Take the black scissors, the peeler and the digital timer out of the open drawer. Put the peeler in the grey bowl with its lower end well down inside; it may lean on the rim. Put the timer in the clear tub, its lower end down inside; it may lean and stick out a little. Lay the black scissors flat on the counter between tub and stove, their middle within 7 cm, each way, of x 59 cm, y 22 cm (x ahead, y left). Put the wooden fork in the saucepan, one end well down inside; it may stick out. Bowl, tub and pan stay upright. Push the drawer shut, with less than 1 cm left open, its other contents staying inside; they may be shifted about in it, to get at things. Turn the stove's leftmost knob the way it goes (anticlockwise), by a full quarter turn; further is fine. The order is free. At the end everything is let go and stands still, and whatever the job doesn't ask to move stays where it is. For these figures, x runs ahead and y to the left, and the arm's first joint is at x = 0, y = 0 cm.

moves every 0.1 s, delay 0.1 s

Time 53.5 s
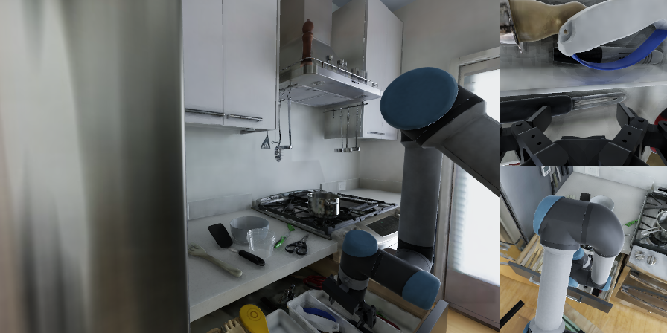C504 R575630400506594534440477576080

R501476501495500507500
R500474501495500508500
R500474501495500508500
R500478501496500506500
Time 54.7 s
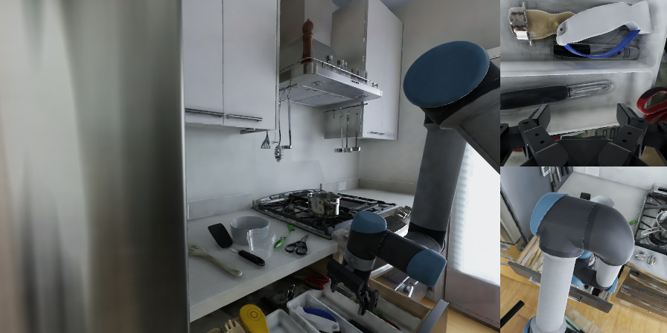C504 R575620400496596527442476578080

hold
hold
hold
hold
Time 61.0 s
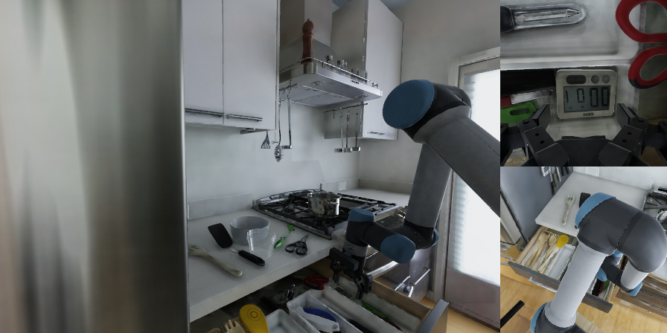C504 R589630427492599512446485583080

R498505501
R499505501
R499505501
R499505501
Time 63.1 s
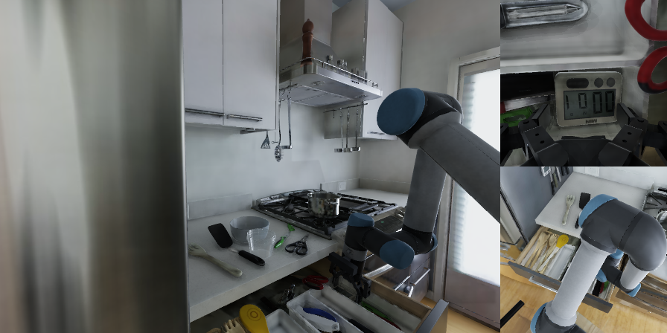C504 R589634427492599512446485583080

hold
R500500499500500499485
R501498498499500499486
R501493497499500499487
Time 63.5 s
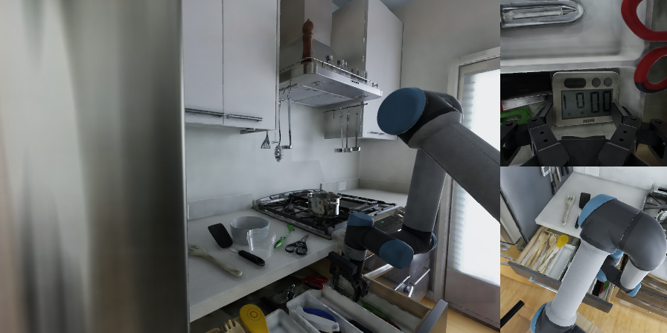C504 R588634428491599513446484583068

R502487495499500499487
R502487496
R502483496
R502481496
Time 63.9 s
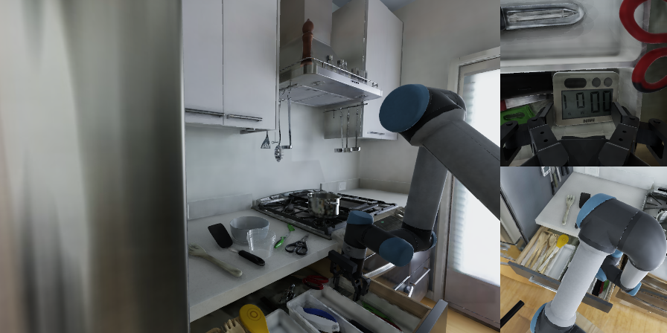C504 R588632427492599512446485583067

R501483496
R501481495
R500480494
R500477494
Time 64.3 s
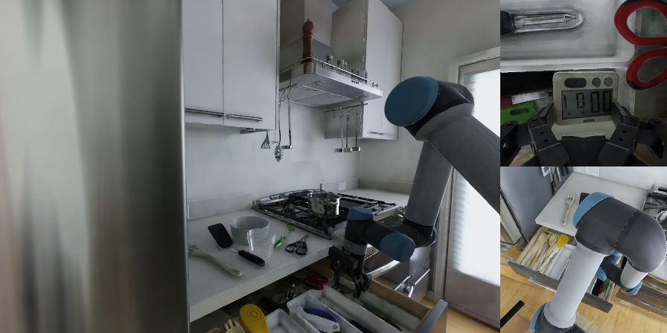C504 R588628426492599512446486583067

R500476493
R500475493
R500474493
R500474493
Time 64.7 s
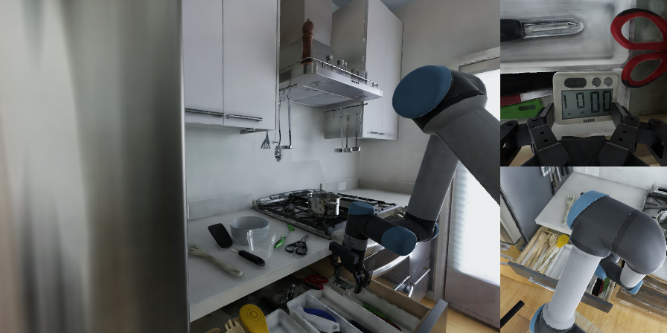C504 R588623425492599512446486583067

R500480494
R500486496
R501491497
R501495498
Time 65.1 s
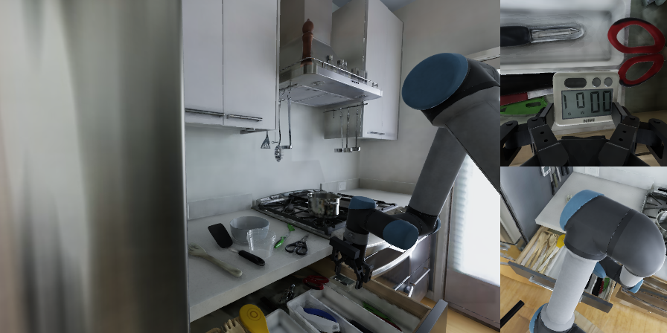C504 R588618424492599512446486583067

R501497499
R501497499
R501498499
hold
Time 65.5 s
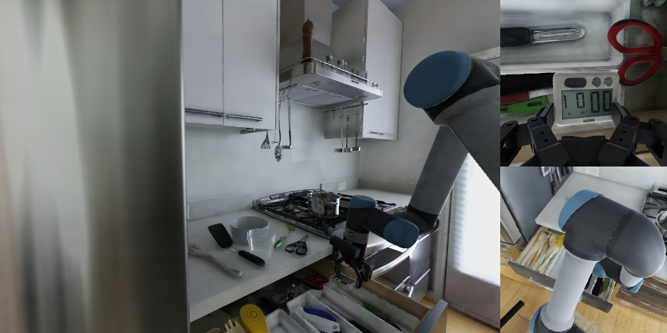C504 R588618424492599512446486583067

hold
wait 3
R498496501500498500490
R492483501501494497490
R484463500502488493490
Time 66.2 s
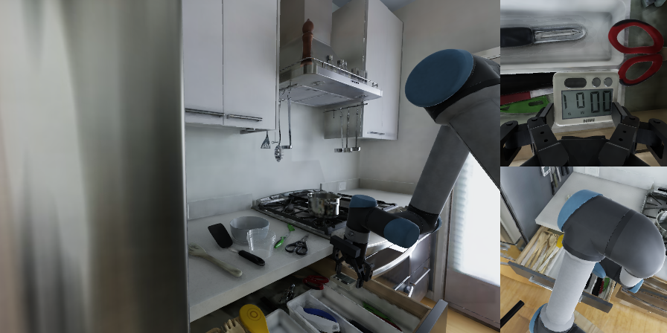C504 R588617423493599512445486583067

R475439497504481489490
R469415492505475486490
R465396485506470483490
R466384477506468482490
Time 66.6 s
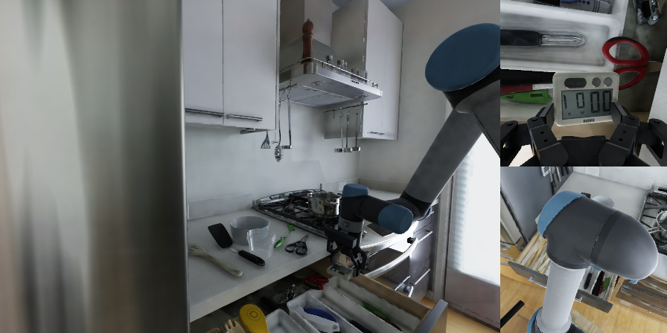C504 R583605422499599514434489574067

R471382470506469482490
R478391468506472484490
R485413472505478488490
R491441480503485492490
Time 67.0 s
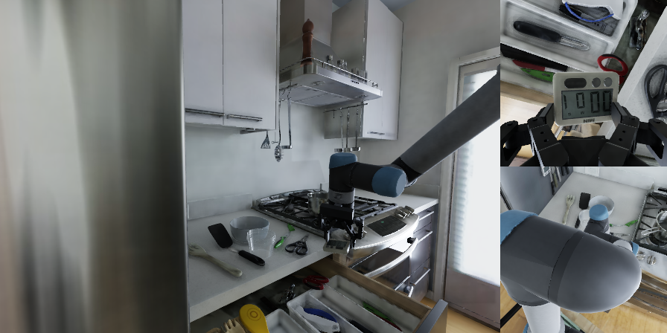C504 R576578416509598520416497555067

R495464488502491495490
R497481494501496498490
R498490498
R498495500
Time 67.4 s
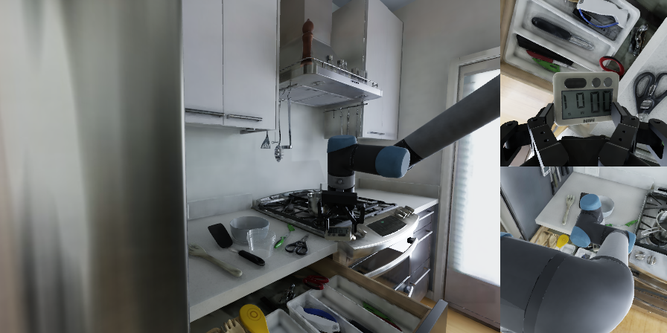C504 R575567412512597522411500546067

R499497501
R499498501
hold
hold
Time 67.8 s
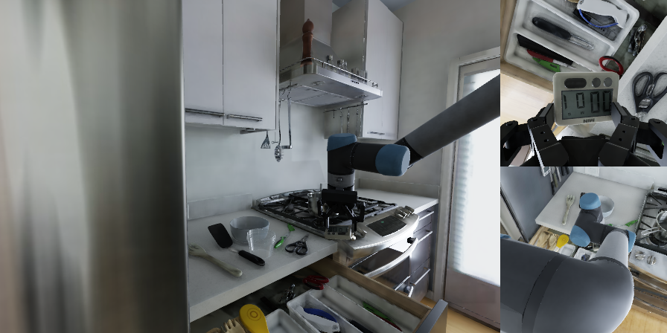C504 R574566412512597523411500546067

R497501502501499500490
R491501506502496501490
R480502514505491502490
R468502522508485504490
R454502530512479505490
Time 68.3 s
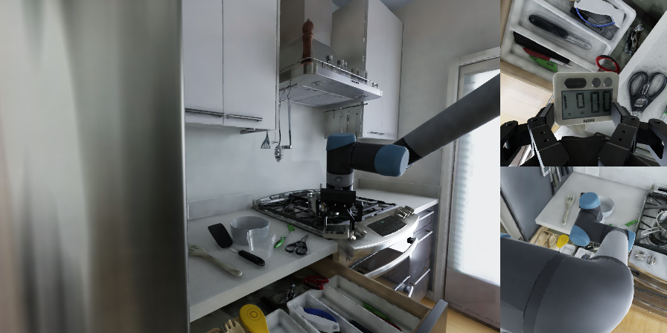C504 R573566413511596524410499544067

R442501536516474506490
R432500539519469507490
R424498540523466507490
R418496539526463506490
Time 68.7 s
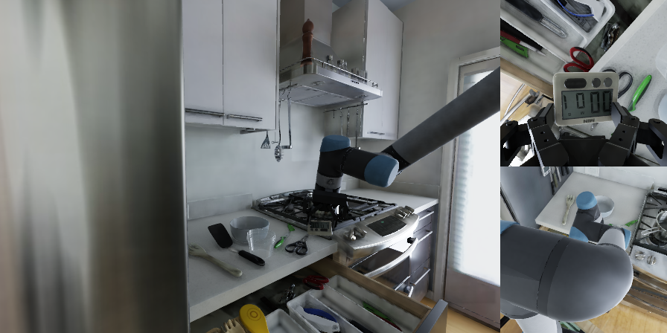C504 R562566421501594535404491527067

R415494535529462505490
R415492529531462504490
R418491522533464503490
R423490515534466502490
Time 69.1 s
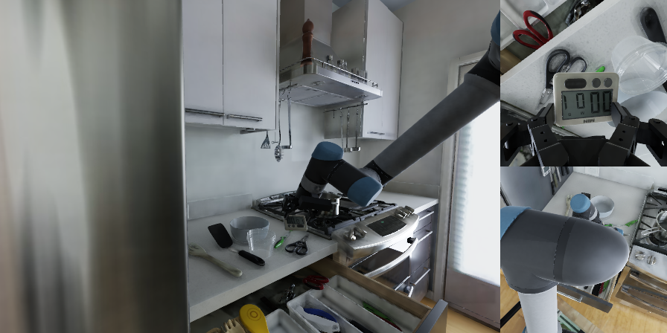C504 R539563431480581555402483489067

R430489508533469502490
R438490502532472501490
R447491498530476500490
R457492495527480500490
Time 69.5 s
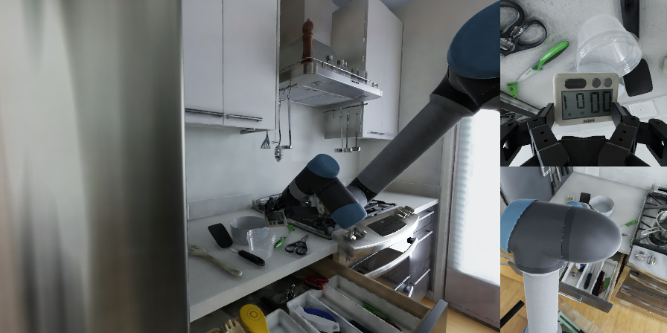C504 R522560434462564567409489459067

R466495493522484500490
R477497494516489500490
R486500495510493500490
R492502497506496500490
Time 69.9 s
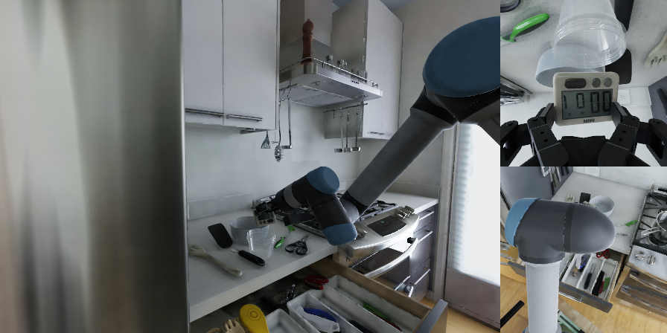C504 R513558433452551572416497446067

R496503498503498500490
R498503499
R499504499
R500503499
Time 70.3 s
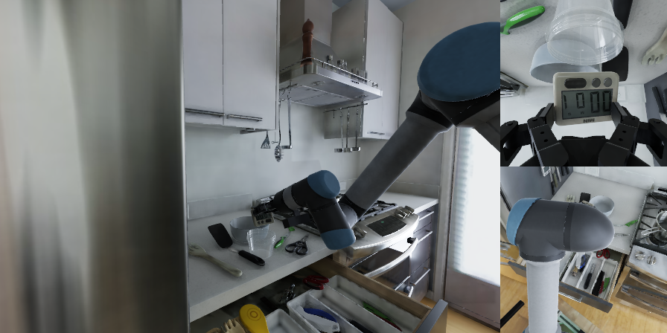C504 R511557432450547573418500443067

R500503500
hold
hold
hold
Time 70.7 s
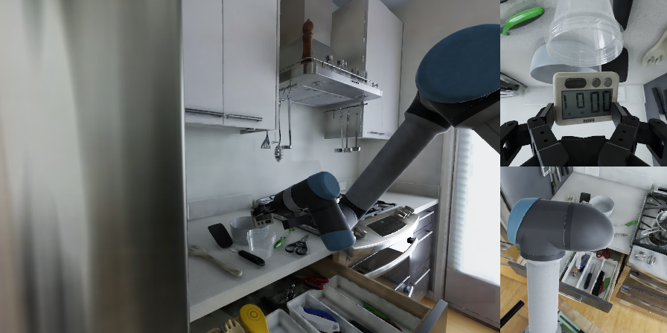C504 R511558432450547573418500443067

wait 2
R498519504
R495555510
R494573512
R495564511
